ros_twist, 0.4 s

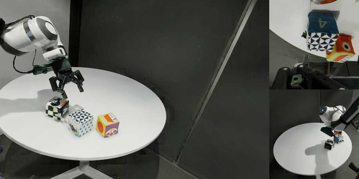R 562 3 154, 4 -61 -79, 100 2 4, 88. Camera 118 -485 540, 82 38 -42, 50 -84 22

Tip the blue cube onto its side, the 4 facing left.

twist: {linear: {x: -0.001, y: -0.002, z: -0.002}, angular: {x: -0.01, y: 0.01, z: 0.00}}
gripper: {position: 0.088}
